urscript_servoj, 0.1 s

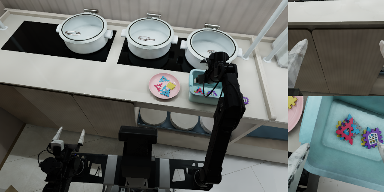R joints 1 123 -130 68 3 -9, 450 -313 160, 46 6 -89, 19 -98 3, 94. L joints -1 2 1 -1 -1 2, 134 330 112, 100 -1 -6, -1 -100 -6, 99. Camera -120 -27 894, 52 3 -85, 8 -100 1
servoj([0.0144, 2.1544, -2.2728, 1.1898, 0.0519, -0.1627]) # right
rq_move(13) # right
servoj([-0.0117, 0.0342, 0.0188, -0.0126, -0.0149, 0.0403]) # left
rq_move(0) # left

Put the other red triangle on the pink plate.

servoj([-0.0607, 2.0994, -2.0188, 1.0183, 0.0856, -0.2101]) # right
rq_move(1) # right
